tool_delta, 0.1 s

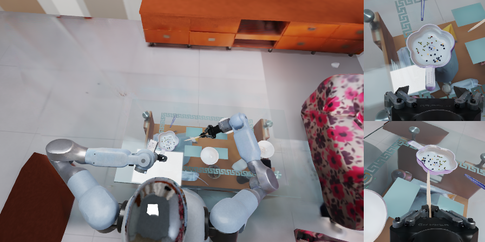R 145 1154 428, -70 72 -7, -27 -17 95, 5. L -120 1105 290, 11 94 32, 93 1 -36, 90. Camera 1226, 2 90 43, 100 -2 0

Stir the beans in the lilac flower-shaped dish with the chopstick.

R468488510504511516495 L501500499500500500501
